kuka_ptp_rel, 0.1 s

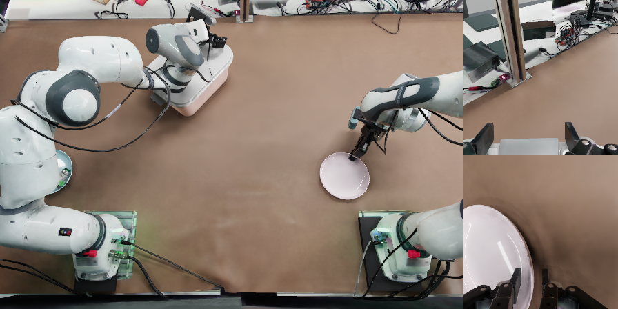R joints 17 10 -6 -152 28 138 -74, 290 -414 22, -40 23 -88, 76 -45 -47, 26. L joints -6 51 -34 -88 -47 190 72, 753 112 160, 61 -51 -61, -64 -77 0, 81. Camera -46 37 1051, 32 2 -95, 0 -100 -2

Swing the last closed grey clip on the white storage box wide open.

R: GRIP(26.5)
L: GRIP(81.6)
